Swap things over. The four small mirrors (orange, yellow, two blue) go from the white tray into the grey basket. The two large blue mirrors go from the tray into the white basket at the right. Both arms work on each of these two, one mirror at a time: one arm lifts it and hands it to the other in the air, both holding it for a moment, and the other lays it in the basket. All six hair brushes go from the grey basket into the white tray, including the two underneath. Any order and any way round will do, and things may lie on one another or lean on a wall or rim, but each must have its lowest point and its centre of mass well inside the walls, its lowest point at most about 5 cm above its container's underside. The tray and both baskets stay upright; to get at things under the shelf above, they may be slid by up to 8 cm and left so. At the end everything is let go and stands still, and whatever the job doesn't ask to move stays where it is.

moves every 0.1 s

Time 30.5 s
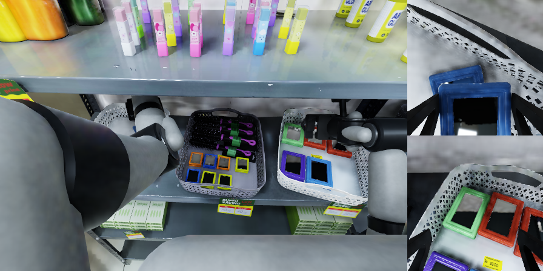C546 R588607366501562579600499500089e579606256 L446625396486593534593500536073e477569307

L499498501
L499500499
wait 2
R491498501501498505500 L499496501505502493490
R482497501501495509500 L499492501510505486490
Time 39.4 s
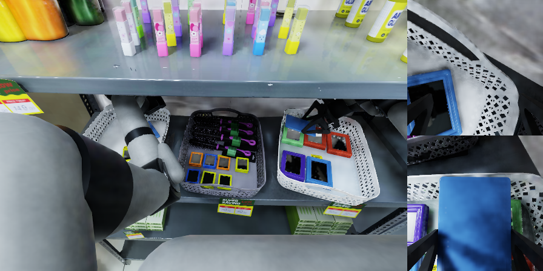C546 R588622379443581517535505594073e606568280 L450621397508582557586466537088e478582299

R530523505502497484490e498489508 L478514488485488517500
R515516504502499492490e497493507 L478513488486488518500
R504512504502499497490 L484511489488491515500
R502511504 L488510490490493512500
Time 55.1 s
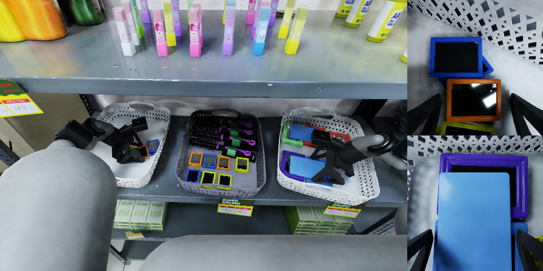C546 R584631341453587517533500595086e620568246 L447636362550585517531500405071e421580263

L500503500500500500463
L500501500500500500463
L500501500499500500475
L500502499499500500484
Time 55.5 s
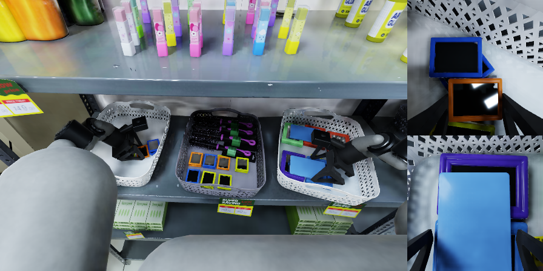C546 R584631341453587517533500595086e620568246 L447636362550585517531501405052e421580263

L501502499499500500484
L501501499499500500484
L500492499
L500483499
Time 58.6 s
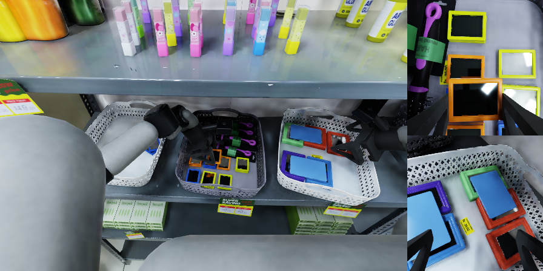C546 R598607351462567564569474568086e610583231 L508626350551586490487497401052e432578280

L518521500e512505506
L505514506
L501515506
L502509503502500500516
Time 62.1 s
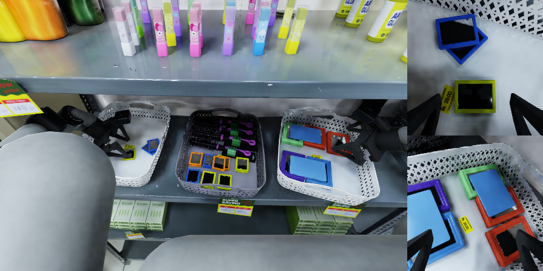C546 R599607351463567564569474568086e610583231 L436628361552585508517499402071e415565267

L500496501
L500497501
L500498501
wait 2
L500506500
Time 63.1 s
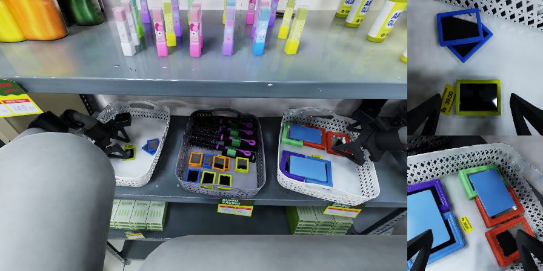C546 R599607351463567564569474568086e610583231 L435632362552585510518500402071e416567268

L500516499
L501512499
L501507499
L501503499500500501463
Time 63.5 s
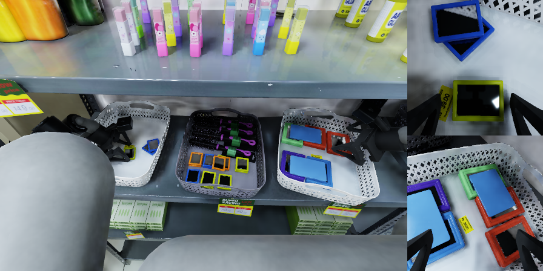C546 R599607351463567564569474568086e610583231 L436635362553584510519500402065e417569268

L500502499500500501463
L500503498499500501476
L501503498499500500484
L500503498499500500484
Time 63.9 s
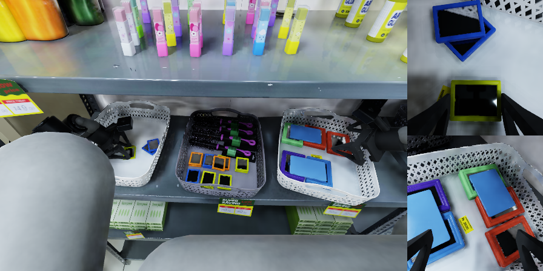C546 R599607351463567564569474568086e610583231 L436635362552584511519501402051e417569268

L500503498499500501484
L500493498
L500484498
L499476499
L499474501
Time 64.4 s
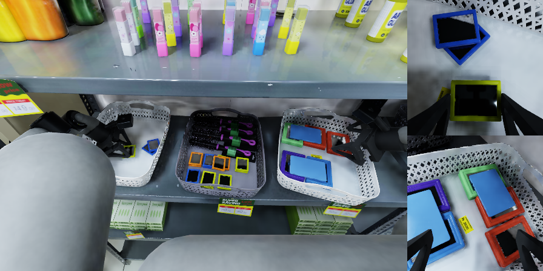C546 R599607351463567564569474568086e610583231 L437632361552585510518500402051e415567267

L498481502
L499491501
L500495500
L500495500
L500495500
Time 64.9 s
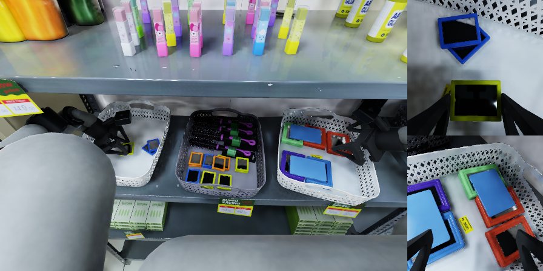C546 R599607351463567564569474568086e610583231 L436628361551585510519500402051e414565267

L500495501
L500496501
L500497500
L500498500
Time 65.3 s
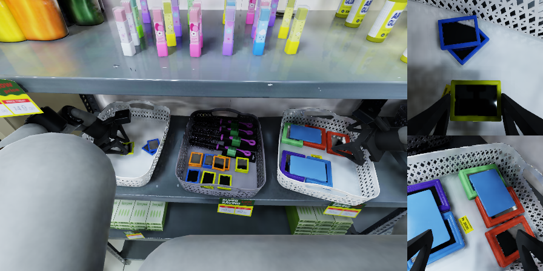C546 R599607351463567564569474568086e610583231 L436628361552585510519500402051e414565267

hold
hold
hold
L512493504500500497490
L524486508501500494490
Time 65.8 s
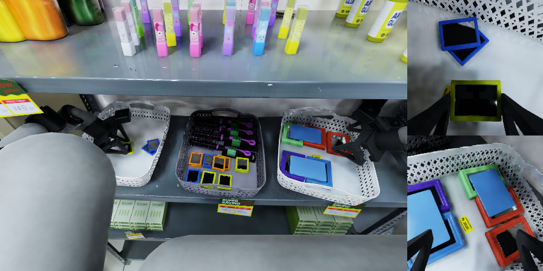C546 R599607351463567564569474568086e610583231 L438627362553584510520499402051e415565267

L544474514502500491490
L558467518502499488490
L567468516502498489490
L569473511502497491490
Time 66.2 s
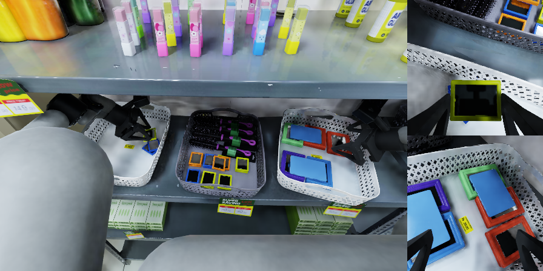C546 R599607351463567564569474568086e610583231 L460616366564576512522497402051e417567271

L571483503502497496490
L571489498501496499490
L572495492500495502490
L569498490501495504490
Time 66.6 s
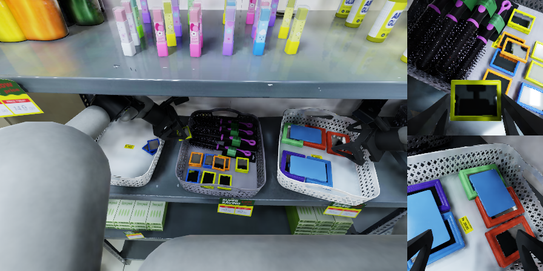C546 R599607351463567564569474568086e610583231 L488613363564576514528495404051e423572275

L568501486502495505490
L567504483502495504490
L566510480501495505490
L564514480501494505490
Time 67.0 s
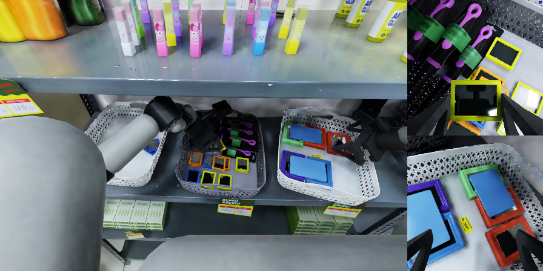C546 R599607351463567564569474568086e610583231 L513619355556581518535496406051e434580280

L557519481501495505490
L551524482501496505490
L530526489500497505490
L516522494500498502490
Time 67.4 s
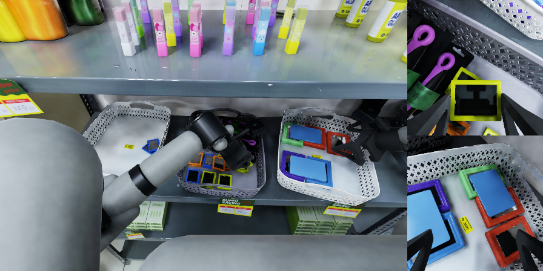C546 R599607351463567564569474568086e610583231 L531628347551584519538497408051e447588283

L503516503
L501517503
L501511501501499501516e501499500
L500503502501499501516e500497502
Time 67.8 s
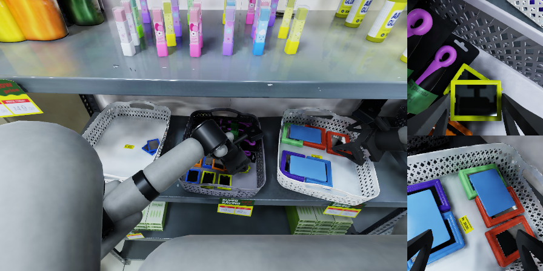C546 R599607351463567564569474568086e610583231 L531633348549585520540498409058e448589282

L502499501501500500513
L500498503
L500498502
L500499502
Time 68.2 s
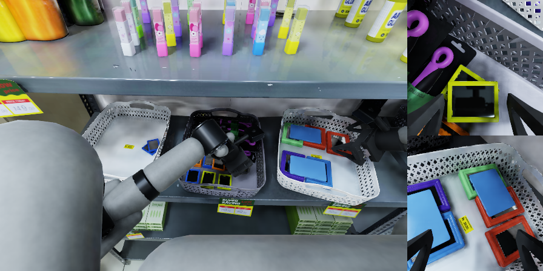C546 R599607351463567564569474568086e610583231 L531633347550584520540498408065e448589282

L500499502
L500499502
hold
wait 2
L499488501
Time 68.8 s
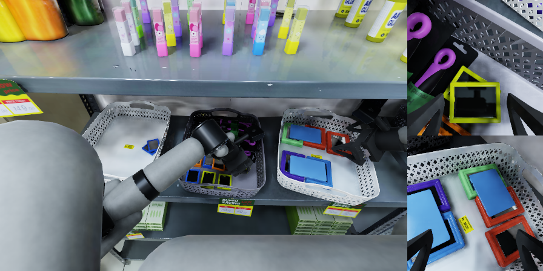C546 R599607351463567564569474568086e610583231 L531633348549584521540499409065e447588282

L498476501
L487469508501502500500
L476469517502504500500
L454477526501504502500
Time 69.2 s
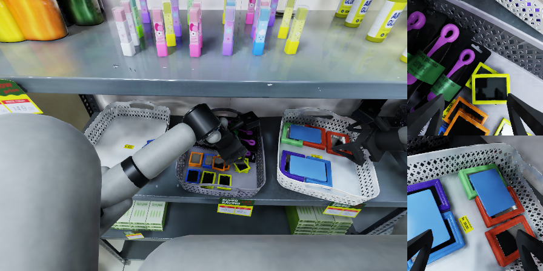C546 R599607351463567564569474568086e610583231 L524623353550584522538502407065e442582285

L445479529500505501500
L436484530500504501500
L433491527499504502500
L432495521498504502500
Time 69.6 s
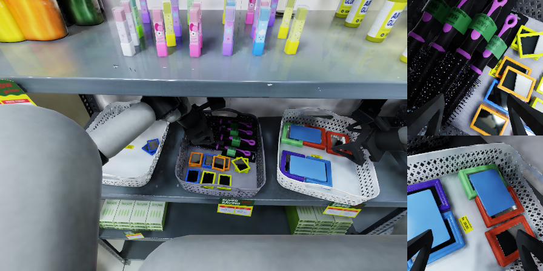C546 R599607351463567564569474568086e610583231 L500617365550584520532504405065e429570284

L431494520497503501500
L429493517497502501500
L429494513497501502500
L435499505496500506507
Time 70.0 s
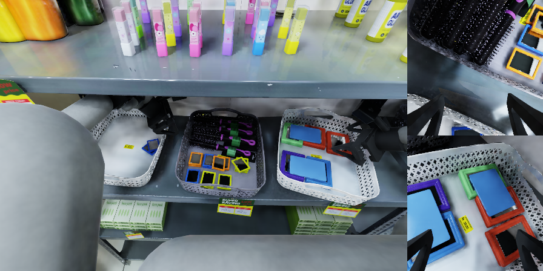C546 R599607351463567564569474568086e610583231 L476615372549585517529503404065e422562281

L440502501494499509507
L457511498494499511505
L471521496494498512500
L489529491494498511500
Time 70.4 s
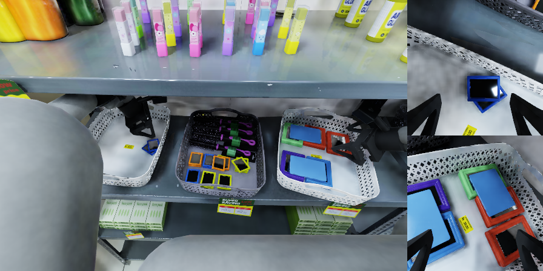C546 R599607351463567564569474568086e610583231 L455620373533594513532502405071e420557281

L498530491494498510500
L502517494497499506500
L502503499
L500496502
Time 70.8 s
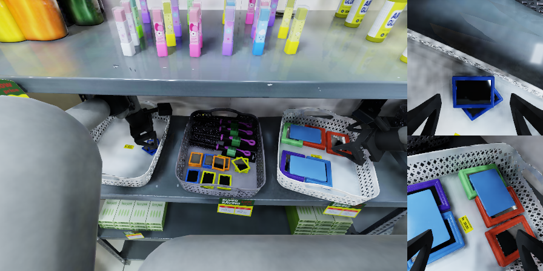C546 R599607351463567564569474568086e610583231 L456628370526596508532499405071e422559282

L500497502
L500497501
L500497501
L500497501
L500498501
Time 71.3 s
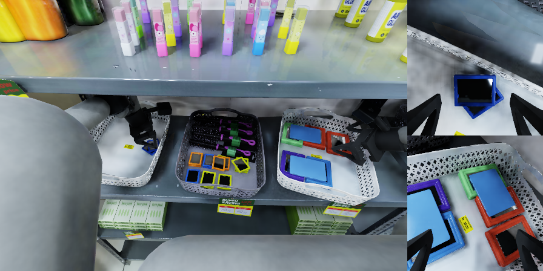C546 R599607351463567564569474568086e610583231 L456628370526596509533500406071e422559282

hold
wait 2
L500501500501500495500
L501503500503500490500
L500507498504500487500
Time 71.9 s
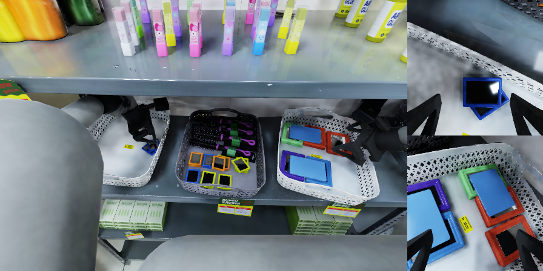C546 R599607351463567564569474568086e610583231 L456625373532594513533502406071e421560281

L500513493503500486500
L501512493503500487500
L499510495503500488500
L499512496501500493500
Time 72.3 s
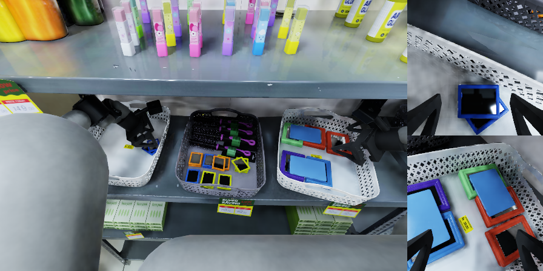C546 R599607351463567564569474568086e610583231 L456628372549585518533501406071e419565276

L498516497
L500516498
L502515499
L502513497
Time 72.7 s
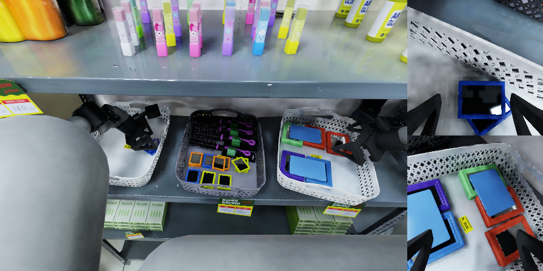C546 R599607351463567564569474568086e610583231 L455632372549585519534501406071e420567276

L502509496
L502505497499501499463
L501504498500501499463
L500504497499501500476
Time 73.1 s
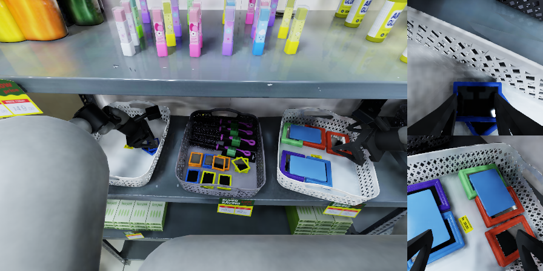C546 R599607351463567564569474568086e610583231 L456633372550585518533501406035e421567276

L501504497
L500504497
L500504497
L500503497
L500503497
L500494497
L500485498
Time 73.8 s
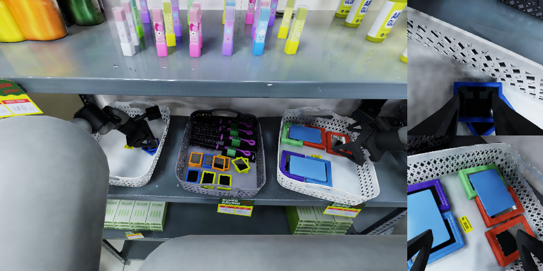C546 R599607351463567564569474568086e610583231 L456633371550585518533500406033e420567276

L501477499
L501471501
L500475504
L500485504
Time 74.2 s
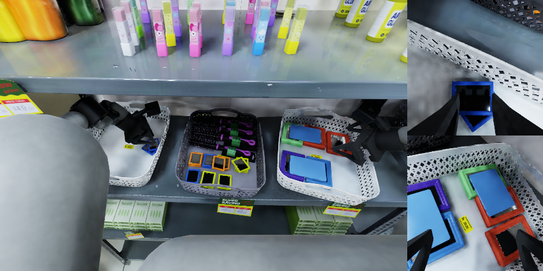C546 R599607351463567564569474568086e610583231 L456628370550585517533500406033e419564275

L500491503
L500492502
L501493502
L500493502
L500493502
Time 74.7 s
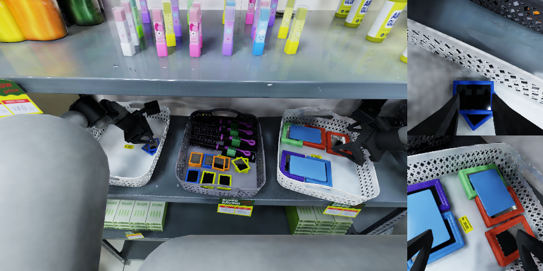C546 R599607351463567564569474568086e610583231 L456627370550585517533499406033e419564275

L501494502
L501496501
L501498501
L500499500
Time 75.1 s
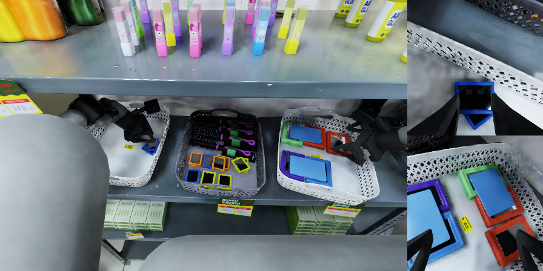C546 R599607351463567564569474568086e610583231 L456626371550585517533500406033e419563275

hold
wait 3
L500499500500500500539
L500499500500500500539
L500499500500500500526
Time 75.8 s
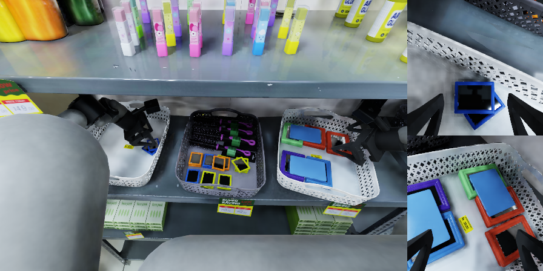C546 R599607351463567564569474568086e610583231 L456626371550585517533500406068e419563275

L500500500500500500506
hold
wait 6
L499509500
L498518501500501500500
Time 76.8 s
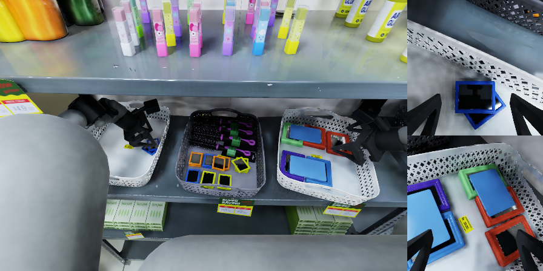C546 R599607351463567564569474568086e610583231 L456627371550585517533500406071e419563275

L498515501
L501508498
L501502499
hold
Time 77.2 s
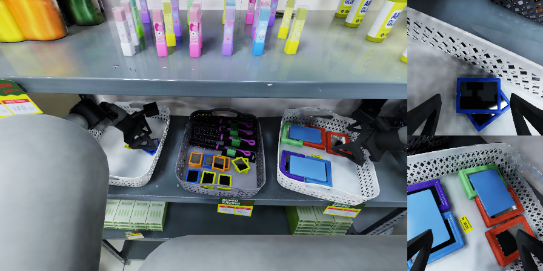C546 R599607351463567564569474568086e610583231 L454630372550585517533500406071e420565276

L501505499
L502510499
L501514499
L500516498
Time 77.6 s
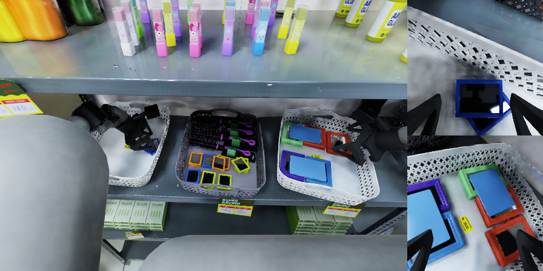C546 R599607351463567564569474568086e610583231 L455633372550585517532500405071e420567276

L500512498
L500507499
L500504500500500500463
L500503500501500500463
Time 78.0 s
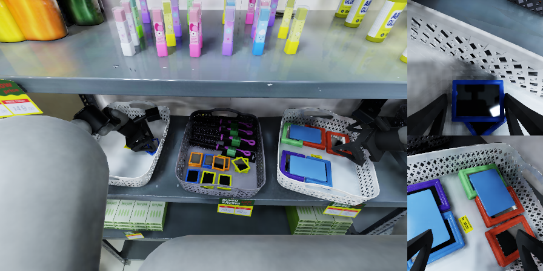C546 R599607351463567564569474568086e610583231 L455635371550585517532500405055e421568276

L500502499501500500476
L499502499500500500484
L500502499500499500484
L500502499500500500484
L499493499
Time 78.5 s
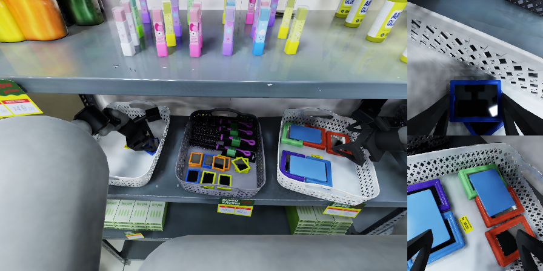C546 R599607351463567564569474568086e610583231 L455635371551585517532500405051e421567276

L500483499
L500476500
L499473501
L499479502
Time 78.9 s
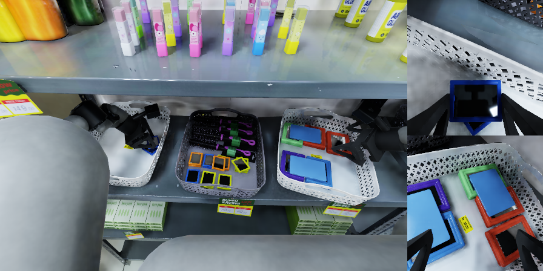C546 R599607351463567564569474568086e610583231 L456630370551585517532500405051e419565275

L498487503
L499494501
L500495500
L500495500
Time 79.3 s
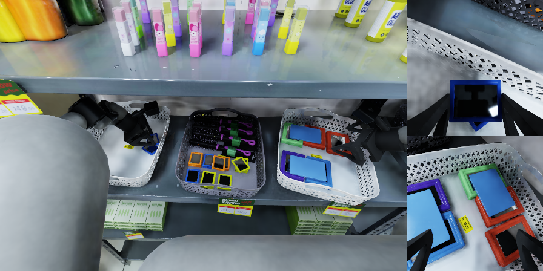C546 R599607351463567564569474568086e610583231 L455628371550585517532500405051e419564275

L500495500
L500495501
L500496502
L500497501
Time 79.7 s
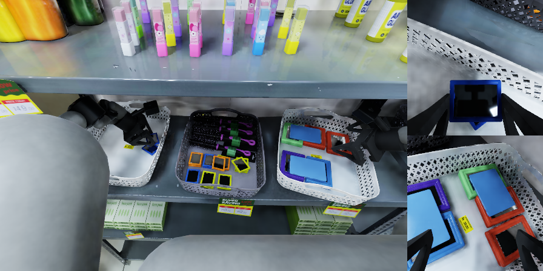C546 R599607351463567564569474568086e610583231 L455628371551585517532500405051e419564275

L500498501
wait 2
L502489506502499496490
L504478512503498491490
L512470515505499487490
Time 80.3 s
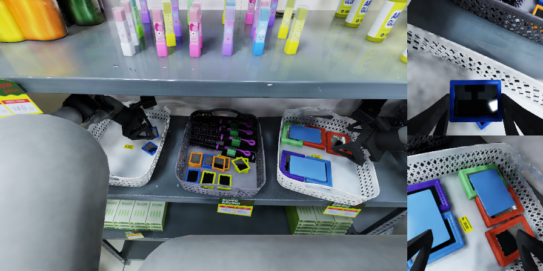C546 R599607351463567564569474568086e610583231 L456621374556580520534500406051e419564276

L522470513505500486490
L540477507504500489490
L552484502502500493490
L565491493501500497490
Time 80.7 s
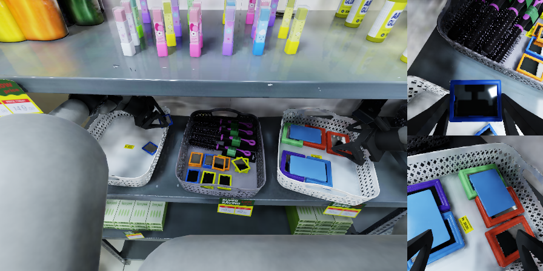C546 R599607351463567564569474568086e610583231 L471612376566571524534500406051e421566277

L569499486499499501490
L570501480500499503490
L567501479501499504490
L563503476500499505490
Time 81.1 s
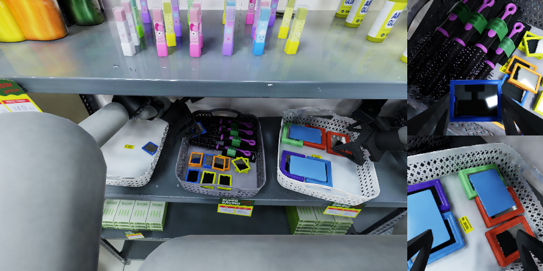C546 R599607351463567564569474568086e610583231 L498614367562575523536499407051e426571280

L563505473500498505490
L561509471500498506490
L560513469499499507490
L551522471498499507490
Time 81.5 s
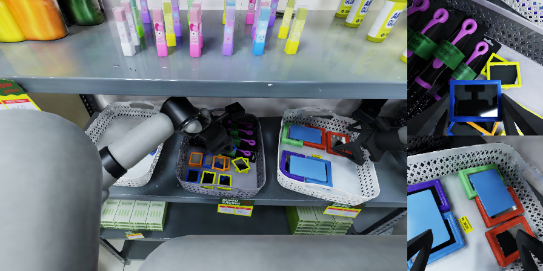C546 R599607351463567564569474568086e610583231 L521620354554581521537499407051e437578284

L544526475498499506490
L525526485498498504490
L512524491
L502519498
